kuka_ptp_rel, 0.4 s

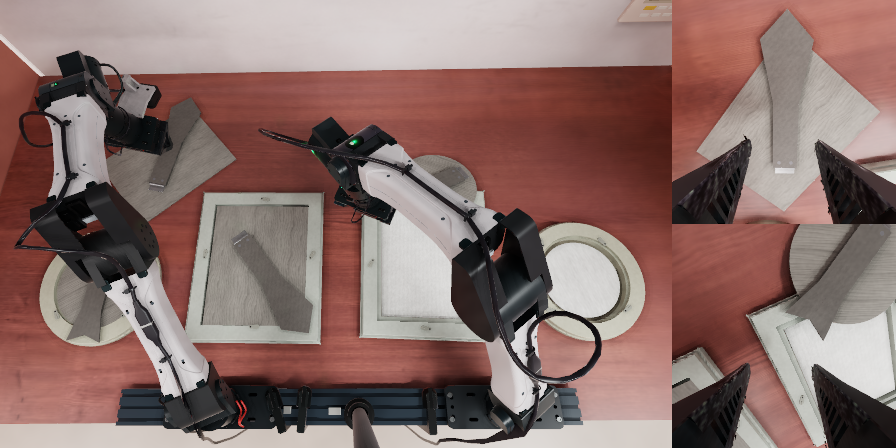R joints 37 126 106 -70 15 63, 366 -29 78, 14 -20 -97, -44 -89 12, 66. L joints 22 143 134 -66 10 33, 518 432 77, 30 -6 -95, -21 -98 -1, 66. Camera 64 34 795, 34 1 -94, 0 -100 -2

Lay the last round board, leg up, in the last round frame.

R: PTP_REL {A1 -5.92, A2 2.29, A3 4.23, A4 -4.67, A5 -0.43, A6 5.21}
R: GRIP(66.6)
L: PTP_REL {A1 0.05, A2 -0.31, A3 -0.58, A4 0.34, A5 -0.02, A6 -0.01}
L: GRIP(67.0)
